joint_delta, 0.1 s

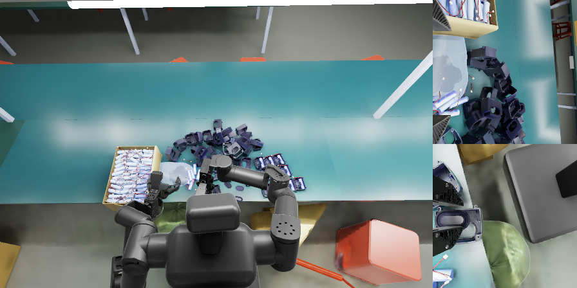R joints -59 -18 83 -88 23 -6 85, 337 52 66, -17 5 -98, 26 96 0, 30. L joints 21 18 16 -161 46 79 20, 381 229 230, 82 -10 -56, -15 -99 -3, 108. Camera -93 -23 1317, 52 0 -86, -1 -100 -1

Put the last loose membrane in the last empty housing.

R472517529524485484486498
